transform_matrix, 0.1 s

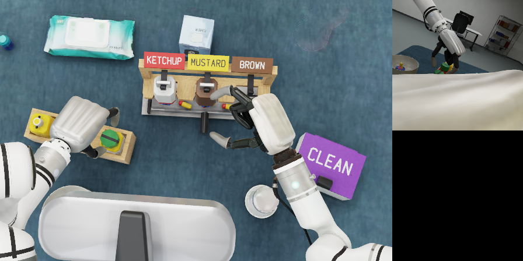R 392 -5 256, -1 100 -7, 93 4 37, 60, tips -21 87 129, -33 142 146, -32 81 87, -42 81 67, -56 83 55. L 364 213 144, -13 -36 -92, 94 -35 0, 47, tips -3 90 126, 12 135 147, 18 80 84, 35 78 77, 50 82 63. Camera 205 21 1124, 18 1 -98, 5 -100 0
right matrix: -0.376 0.927 -0.011 0.392 0.064 0.038 0.997 -0.005 0.924 0.374 -0.074 0.256; gripper: 0.060; thumb: -0.021 0.087 0.129; index: -0.033 0.142 0.146; middle: -0.032 0.081 0.087; ring: -0.042 0.081 0.067; little: -0.056 0.083 0.055
left matrix: 0.321 0.938 -0.129 0.364 0.866 -0.346 -0.361 0.213 -0.383 0.005 -0.924 0.144; gripper: 0.047; thumb: -0.003 0.090 0.126; index: 0.012 0.135 0.147; middle: 0.018 0.080 0.084; ring: 0.035 0.078 0.077; little: 0.050 0.082 0.063

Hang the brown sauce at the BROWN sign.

right matrix: -0.377 0.926 -0.011 0.392 0.065 0.038 0.997 -0.005 0.924 0.375 -0.075 0.256; gripper: 0.064; thumb: -0.021 0.088 0.129; index: -0.033 0.141 0.146
left matrix: 0.323 0.937 -0.130 0.363 0.864 -0.348 -0.362 0.212 -0.385 0.005 -0.923 0.144; gripper: 0.054; thumb: -0.003 0.090 0.125; index: 0.012 0.134 0.147
